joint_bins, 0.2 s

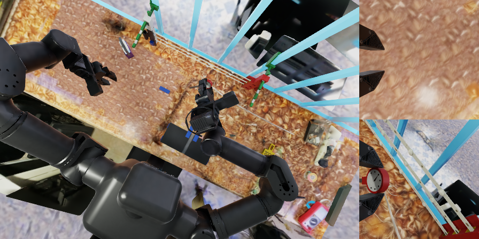R joints 89 -143 -78 -131 -138 -42 -69, 486 -2 183, 63 21 -75, -31 -82 -49, 44. L joints 19 141 -35 -110 11 -34 -12, 270 432 79, 1 -20 -98, -83 54 -12, 35. Camera 295 32 996, -1 -1 -100, 52 -86 0

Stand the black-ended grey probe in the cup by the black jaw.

123 128 132 129 134 133 127 0 126 124 126 134 117 123 128 89
